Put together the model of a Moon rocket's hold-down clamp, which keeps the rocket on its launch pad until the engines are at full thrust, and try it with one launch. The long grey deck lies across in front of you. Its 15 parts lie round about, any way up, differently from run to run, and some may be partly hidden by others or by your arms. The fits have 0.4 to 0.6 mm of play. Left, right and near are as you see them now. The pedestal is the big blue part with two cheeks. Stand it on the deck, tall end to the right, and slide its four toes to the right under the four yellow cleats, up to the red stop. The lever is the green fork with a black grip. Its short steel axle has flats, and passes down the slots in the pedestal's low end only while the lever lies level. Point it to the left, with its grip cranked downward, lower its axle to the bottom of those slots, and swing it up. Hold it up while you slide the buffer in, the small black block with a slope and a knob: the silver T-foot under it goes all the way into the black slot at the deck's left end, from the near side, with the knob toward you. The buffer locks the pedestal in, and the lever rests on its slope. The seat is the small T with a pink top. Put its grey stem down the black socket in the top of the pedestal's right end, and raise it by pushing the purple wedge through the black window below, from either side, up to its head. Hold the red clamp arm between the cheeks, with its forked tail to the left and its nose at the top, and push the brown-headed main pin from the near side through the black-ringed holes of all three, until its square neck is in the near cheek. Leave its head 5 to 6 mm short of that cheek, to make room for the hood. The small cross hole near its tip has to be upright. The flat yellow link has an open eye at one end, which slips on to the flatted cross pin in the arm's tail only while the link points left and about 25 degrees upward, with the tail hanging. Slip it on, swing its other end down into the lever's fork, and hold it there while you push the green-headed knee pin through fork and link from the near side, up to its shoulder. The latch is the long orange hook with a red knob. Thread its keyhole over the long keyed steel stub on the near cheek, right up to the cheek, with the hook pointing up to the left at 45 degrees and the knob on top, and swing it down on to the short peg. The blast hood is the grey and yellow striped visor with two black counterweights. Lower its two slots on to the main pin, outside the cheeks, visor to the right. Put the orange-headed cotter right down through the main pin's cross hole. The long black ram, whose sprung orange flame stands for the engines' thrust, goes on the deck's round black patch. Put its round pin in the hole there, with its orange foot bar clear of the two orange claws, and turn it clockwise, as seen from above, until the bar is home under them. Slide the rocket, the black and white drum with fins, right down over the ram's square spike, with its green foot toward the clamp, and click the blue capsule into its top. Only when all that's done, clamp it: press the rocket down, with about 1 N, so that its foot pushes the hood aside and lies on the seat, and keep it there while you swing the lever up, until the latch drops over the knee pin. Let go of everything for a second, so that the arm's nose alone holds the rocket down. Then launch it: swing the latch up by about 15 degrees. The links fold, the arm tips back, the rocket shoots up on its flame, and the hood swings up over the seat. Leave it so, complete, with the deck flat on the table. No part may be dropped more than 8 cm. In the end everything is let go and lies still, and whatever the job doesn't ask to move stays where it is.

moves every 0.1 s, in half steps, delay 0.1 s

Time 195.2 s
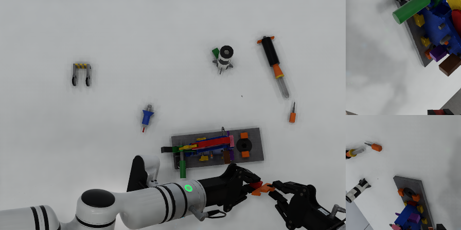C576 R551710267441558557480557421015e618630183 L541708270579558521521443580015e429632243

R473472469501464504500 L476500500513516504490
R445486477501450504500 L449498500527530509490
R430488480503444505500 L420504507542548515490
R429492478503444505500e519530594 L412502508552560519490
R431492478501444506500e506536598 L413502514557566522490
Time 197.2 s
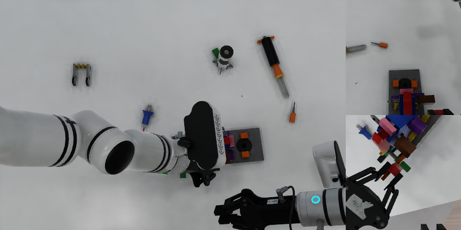C576 R523702254414550493541561433015e623636222 L522709279549587506512500401016e451592269

hold
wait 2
L499500504
L499500508
L498500512
L498500514
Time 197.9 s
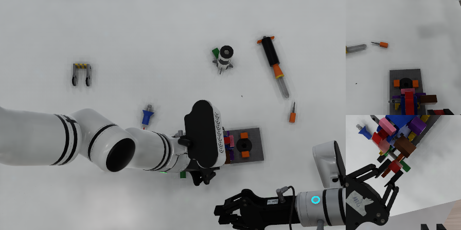C576 R523702254414550493541561433015e623636222 L522710280549587506512500401016e451594268

L497500516
L497500518
L498500514
L497500516
L497500516
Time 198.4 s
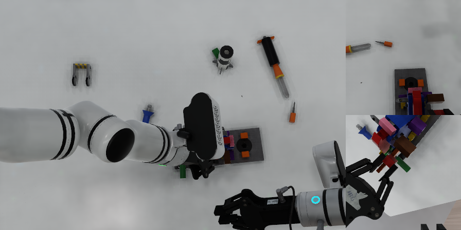C576 R523702254414550493541561433015e623636222 L521710282549587506511500401016e449595268

L498500514
L499500506
hold
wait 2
L500500500503500496490
L498500500503500492490
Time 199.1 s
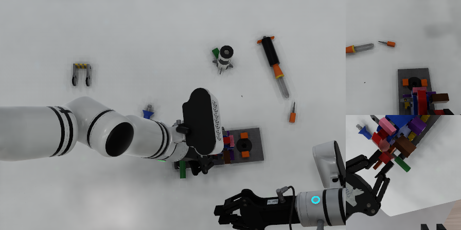C576 R523702254414550493541561433015e623636222 L521710284550587506511501401016e447597267

L496500499503500484490
L494500501502500476490
L490502500500496474490
L489502502500494474490
L490502500500494476490
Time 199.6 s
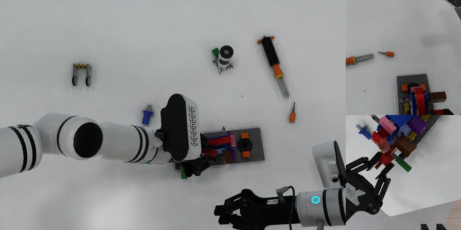C576 R523702254414550493541561433015e623636222 L520710284563577508509502400016e433610259

L492502501500494476490
L494502501500496474490
L494502501498496473490
L494504501498494473490
L494504499500496474490
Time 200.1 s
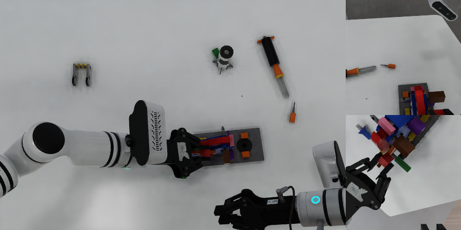C576 R523702254414550493541561433015e623636222 L518710284578562509510503400016e426628244

L496504499499496480490
L498502500496496485490
L500500502499498492490
hold
hold
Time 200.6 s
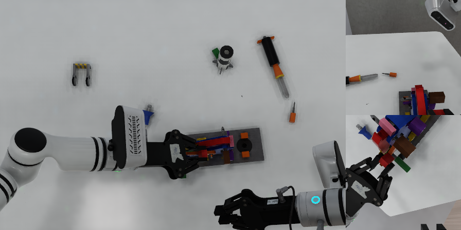C576 R523702254414550493541561433015e623636222 L517711283585551510511501401016e429636238

hold
hold
L502500500500500500514
L502500500500500500508
L500500500500500500506
hold
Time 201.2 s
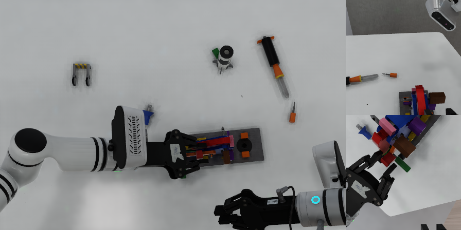C576 R523702254414550493541561433015e623636222 L517711284585551511512501401024e428636237

L476488498
L454474494
L422484519493476505528
L406500541488454510528
L395514556485440516518
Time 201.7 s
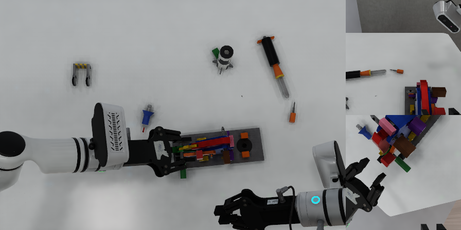C576 R523702254414550493541561433015e623636222 L507708286583553518522498403040e422632234

L397518558485436516500
L399518560485436516500
L399520558483436517500
L399518560485436518500
L400512564487438518500
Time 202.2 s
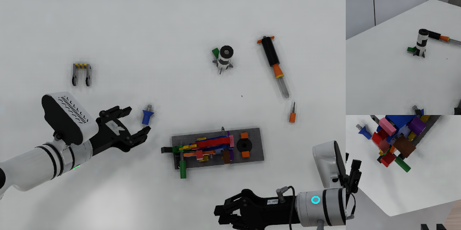C576 R523702254414550493541561433015e623636222 L481713302554568550574491433050e412621230

L402512567487438518500
L403510571487440520500
L416508565489446518500
L427504561491452515500
L452504543492466511500
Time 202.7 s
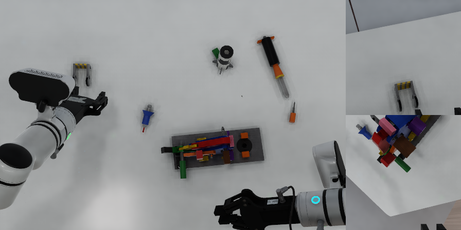C576 R523702254414550493541561433015e623636222 L456718316511581558599497485050e419608249

L468500535495478507500
L488498520499490504500e516498513
L496498510e500506498
hold
L499502496
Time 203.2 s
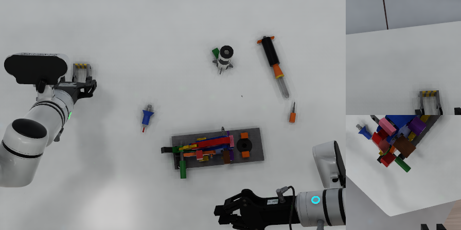C576 R523702254414550493541561433015e623636222 L450718322499583556600501499050e427606256

hold
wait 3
L500512522500500500493
L500524547500502498493
L502536561500502498495
L502542563
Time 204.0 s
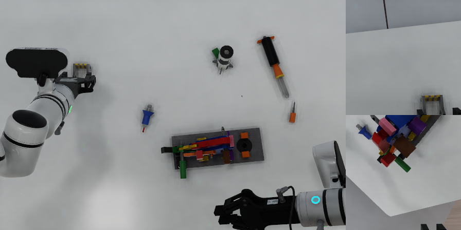C576 R523702254414550493541561433015e623636222 L449722327500583556600500499045e430608258

L506538548
L509530532
L506518515
L505506509
L503500505500502500460
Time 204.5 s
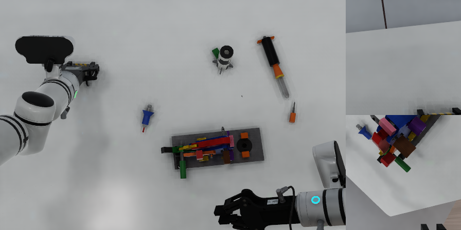C576 R523702254414550493541561433015e623636222 L450730335500583556600500499044e440616261

L502498502500500500460
L502498502500500500466
L502498502500500500466
L502500502500500500466
hold
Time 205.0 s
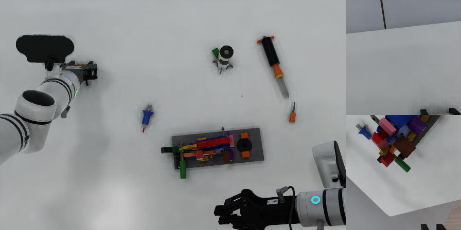C576 R523702254414550493541561433015e623636222 L450730335500583556600500499034e440615261

hold
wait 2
L502474498
L502450498500502500490
L533436487507518497490
L562438470511534494490
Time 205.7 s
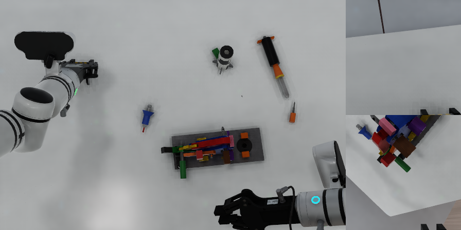C576 R523702254414550493541561433015e623636222 L452724335502583556600500496034e437611261

L588454444510542488490
L591460440510546488490
L598464437510548488490
L600466438512548488490
L602468438513548486490
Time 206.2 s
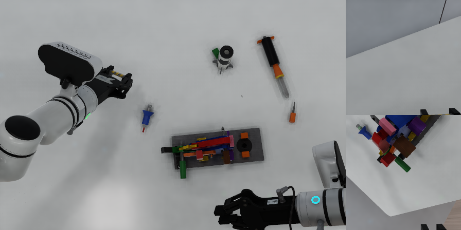C576 R523702254414550493541561433015e623636222 L476711323533575558589494456034e422610251

L604470436511550486490
L604472436511550486490
L608472437513550486490
L606476439512550488490
L608476439512552488490
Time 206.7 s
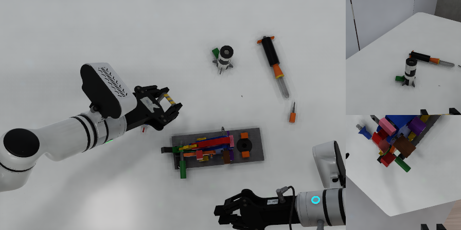C576 R523702254414550493541561433015e623636222 L503703307565563542559493420034e419618244

L609478441513552486490
L611478442513552486490
L598486447510546488490e554524531
L586492456510540489490
L551512474507522495490
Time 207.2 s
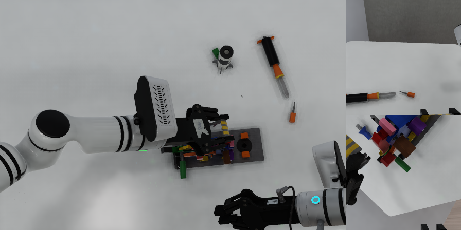C576 R523702254414550493541561433015e623636222 L529699293584552515519499402034e428625248

L524526488502510498490
L506520499
L502508500
hold
hold
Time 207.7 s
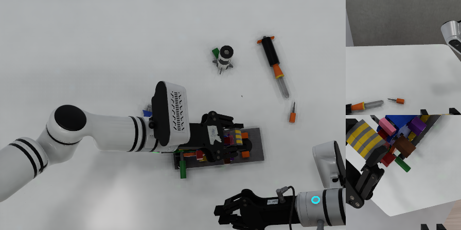C576 R523702254414550493541561433015e623636222 L534702290586550510511500401034e435629250

hold
L500504500502502500490
L500512500504504501490
L500512502
L500510502
L500510500
L500512500
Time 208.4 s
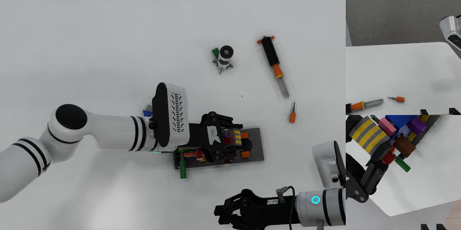C576 R523702254414550493541561433015e623636222 L534704291586550509510502400034e437630250

L500516500
L500514500
L500514500
L498514500
L498514500
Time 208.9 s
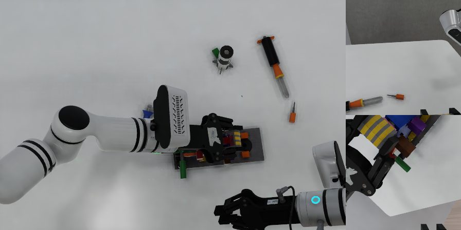C576 R523702254414550493541561433015e623636222 L534707290586550509509502400034e439632250

L498514500
L500516500
L500514500
L500508500
hold
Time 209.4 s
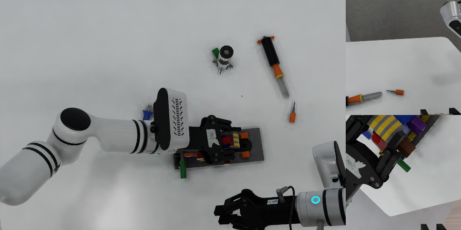C576 R523702254414550493541561433015e623636222 L534711290586551509509502400034e441634249

hold
hold
R513506516504498490508 L500500500500500498514
R527512531509494481508 L500498500500500500507
R544516554519488469506 L500500500500500500506
R554518564523486459500
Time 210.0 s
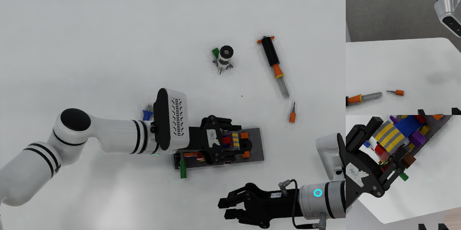C576 R527704258419559492549559436021e624633227 L534711290586550509509502400042e441634249

R558516575526484456500 L476488500
R560518575526482454500 L456472497
R562518577526480454500 L434462493492494501477
R562518575526480454500e474464569 L427458488486490502477
R564520576526482454500e467474561 L452460484459474501485
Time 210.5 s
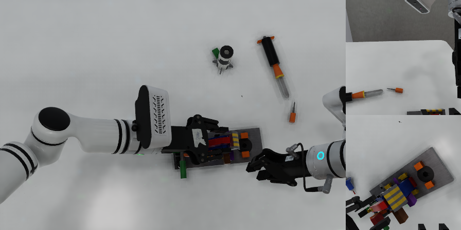C576 R543710277451587500578544456022e624620247 L525705289586550509512498401028e433630248

R561520573524482453500 L477468480435456503500
R561520571524482453500 L494472473426454504500
R561520573524482453500 L494474473427454502500
R555518562521484459500 L494478475429454502500
R546516554518488463500 L494480475426454504500
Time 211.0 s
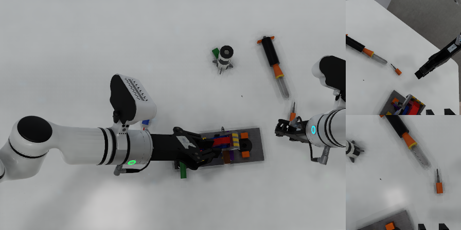C576 R560715297489598516596515476022e614615261 L521698283582557509547443433019e423615250

R534512538513492474500 L496480475426454504500
R522510526507492483500 L496482477428454504500
R514506513504496490500 L496484475427454502500
R503502505 L496486475427454502500
L496488475427454502500
